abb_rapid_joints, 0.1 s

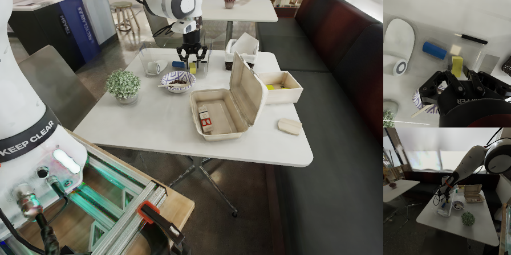R joints 18 53 -16 -93 21 143 133, 676 40 28, 0 0 -100, 61 -79 0, 44. Camera -40 -398 442, 60 38 -70, 51 -86 -2
MoveAbsJ [17.9,52.7,-16.0,-92.8,20.8,142.7,132.8], vmax, fine, tool0;
g_MoveTo 44.1;

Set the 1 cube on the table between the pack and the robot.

MoveAbsJ [18.9,45.2,-17.3,-96.1,17.9,138.5,130.0], vmax, fine, tool0;
g_MoveTo 43.5;
